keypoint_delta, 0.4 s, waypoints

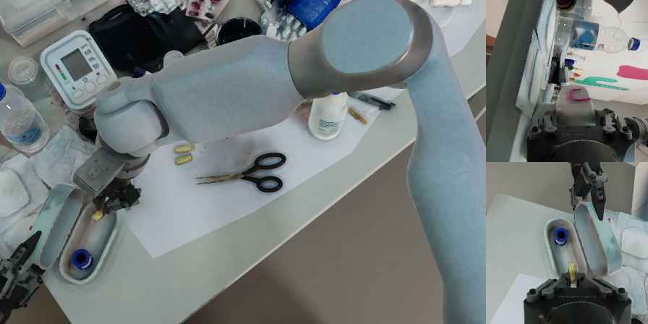R -231 1184 279, -31 93 -20, -78 -13 61, 9. L -322 1190 230, 54 -3 84, -16 -98 6, 62. Camera 1262, 0 96 29, 100 0 0

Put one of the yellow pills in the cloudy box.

R485527487490497500503499489 L500500500507540497494459503
